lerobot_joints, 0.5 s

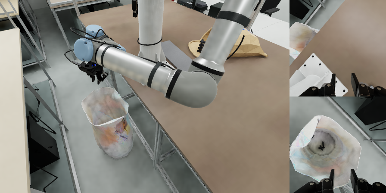R joints -40 -47 89 -81 67 -103, -394 13 50, -21 16 -96, -60 75 26, 33. L joints 9 -89 -156 -75 -95 131, 21 254 258, -26 -5 -96, 71 66 -23, 33. Camera -474 -682 634, 34 57 -75, 85 -52 -2
{"right_j1.pos": -40.2, "right_j2.pos": -47.3, "right_j3.pos": 89.0, "right_j4.pos": -81.1, "right_j5.pos": 66.6, "right_j6.pos": -102.9, "right_grip.pos": 38, "left_j1.pos": 8.8, "left_j2.pos": -89.3, "left_j3.pos": -155.8, "left_j4.pos": -74.5, "left_j5.pos": -94.5, "left_j6.pos": 131.1, "left_grip.pos": 37}

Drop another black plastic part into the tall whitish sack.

{"right_j1.pos": -36.7, "right_j2.pos": -55.5, "right_j3.pos": 101.3, "right_j4.pos": -86.3, "right_j5.pos": 68.2, "right_j6.pos": -102.9, "right_grip.pos": 37, "left_j1.pos": 8.8, "left_j2.pos": -89.3, "left_j3.pos": -155.8, "left_j4.pos": -74.5, "left_j5.pos": -94.5, "left_j6.pos": 131.1, "left_grip.pos": 37}
